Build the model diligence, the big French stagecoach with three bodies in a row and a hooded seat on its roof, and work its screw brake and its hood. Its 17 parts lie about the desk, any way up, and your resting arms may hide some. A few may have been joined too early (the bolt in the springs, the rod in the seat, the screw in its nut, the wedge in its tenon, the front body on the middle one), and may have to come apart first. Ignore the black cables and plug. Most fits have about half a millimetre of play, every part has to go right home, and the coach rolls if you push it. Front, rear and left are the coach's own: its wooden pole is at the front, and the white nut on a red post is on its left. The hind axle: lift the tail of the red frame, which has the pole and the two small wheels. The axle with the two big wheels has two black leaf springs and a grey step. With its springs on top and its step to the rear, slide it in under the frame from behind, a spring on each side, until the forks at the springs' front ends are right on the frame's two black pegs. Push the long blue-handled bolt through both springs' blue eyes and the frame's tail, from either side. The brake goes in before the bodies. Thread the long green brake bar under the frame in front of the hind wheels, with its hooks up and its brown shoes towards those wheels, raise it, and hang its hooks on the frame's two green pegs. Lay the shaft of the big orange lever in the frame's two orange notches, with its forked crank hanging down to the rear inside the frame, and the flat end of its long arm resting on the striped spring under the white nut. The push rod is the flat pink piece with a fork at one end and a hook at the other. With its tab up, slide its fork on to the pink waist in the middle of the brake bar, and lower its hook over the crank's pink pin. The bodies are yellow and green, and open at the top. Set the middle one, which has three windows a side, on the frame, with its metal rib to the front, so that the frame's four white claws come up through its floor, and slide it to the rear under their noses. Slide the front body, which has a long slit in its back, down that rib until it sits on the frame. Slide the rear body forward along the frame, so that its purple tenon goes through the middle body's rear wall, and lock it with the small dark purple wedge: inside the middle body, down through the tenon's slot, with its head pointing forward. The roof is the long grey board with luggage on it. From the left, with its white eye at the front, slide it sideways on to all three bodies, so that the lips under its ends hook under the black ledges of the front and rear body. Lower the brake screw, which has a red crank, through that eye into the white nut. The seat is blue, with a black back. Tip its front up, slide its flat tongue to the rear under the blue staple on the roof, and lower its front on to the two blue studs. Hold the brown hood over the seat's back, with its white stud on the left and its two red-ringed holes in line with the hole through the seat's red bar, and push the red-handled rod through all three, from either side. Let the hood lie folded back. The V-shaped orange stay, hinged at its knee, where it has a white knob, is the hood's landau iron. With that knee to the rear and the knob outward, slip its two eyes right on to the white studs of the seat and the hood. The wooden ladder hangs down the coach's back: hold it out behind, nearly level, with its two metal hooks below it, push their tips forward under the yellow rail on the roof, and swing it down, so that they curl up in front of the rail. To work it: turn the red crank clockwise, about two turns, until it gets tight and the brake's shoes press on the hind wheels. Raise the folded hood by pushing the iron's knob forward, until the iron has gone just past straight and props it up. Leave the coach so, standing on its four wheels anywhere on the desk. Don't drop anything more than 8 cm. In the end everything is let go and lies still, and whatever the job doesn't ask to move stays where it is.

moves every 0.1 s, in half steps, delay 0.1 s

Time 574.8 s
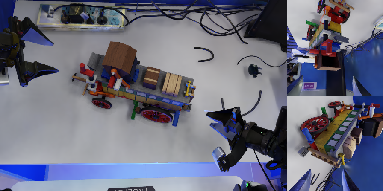C567 R555670305431551551459414530044 L461648334568571518474500596070

done
